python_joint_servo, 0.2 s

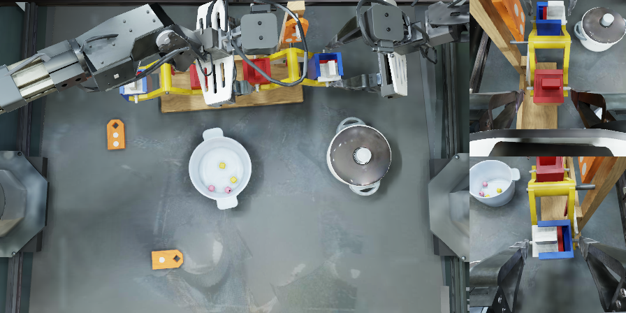R joints -62 -7 37 62 53 -102, 233 -165 164, -6 77 -64, 100 8 0, 58. L joints 30 17 -4 162 -48 -147, 224 -19 169, 5 -55 -83, -100 -9 0, 59. Camera -2 -9 857, 12 1 -99, 1 -100 -1
right.servo_j([-1.082, -0.117, 0.648, 1.082, 0.923, -1.783])
right.gripper.move(0.058)
left.servo_j([0.522, 0.298, -0.066, 2.824, -0.841, -2.557])
left.gripper.move(0.059)

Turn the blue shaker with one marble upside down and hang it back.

right.gripper.move(0.059)
left.servo_j([0.518, 0.311, -0.069, 2.821, -0.828, -2.551])
